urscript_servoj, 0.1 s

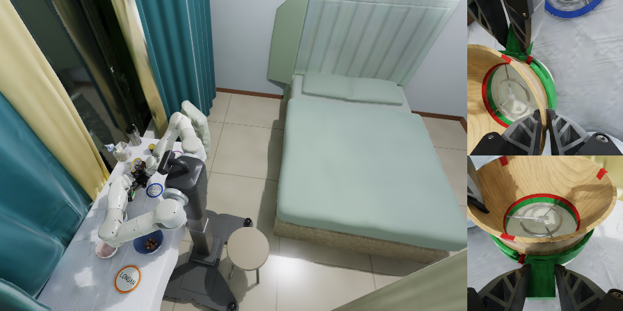R joints -4 -30 -35 -115 86 6 -24, 430 -112 71, 60 43 -68, 58 -82 -1, 24. L joints 12 -64 4 -96 10 32 -62, 447 -23 106, 26 -19 -95, -73 60 -32, 3. Camera -374 658 1519, 10 -62 -78, -99 -16 0
servoj([-0.0770, -0.5290, -0.6024, -2.0144, 1.5007, 0.0971, -0.4201]) # right
rq_move(181) # right
servoj([0.2072, -1.1105, 0.0683, -1.6715, 0.1662, 0.5500, -1.0906]) # left
rq_move(245) # left

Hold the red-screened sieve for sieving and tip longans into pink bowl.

servoj([-0.0770, -0.5290, -0.6024, -2.0143, 1.5006, 0.0974, -0.4212]) # right
rq_move(255) # right
servoj([0.2151, -1.1226, 0.0677, -1.6765, 0.1655, 0.6097, -1.0891]) # left
rq_move(255) # left
